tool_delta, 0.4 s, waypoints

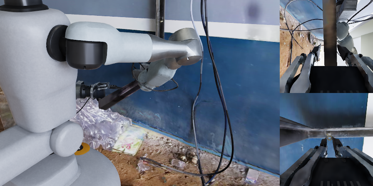R 110 445 1371, 25 0 97, 0 -100 0, 17. L -90 506 1070, 99 0 -14, 0 -100 0, 52. Camera 955, 0 42 91, 100 0 0

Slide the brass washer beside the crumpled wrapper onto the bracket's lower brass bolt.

R505495511500500500496 L500502500501500500475
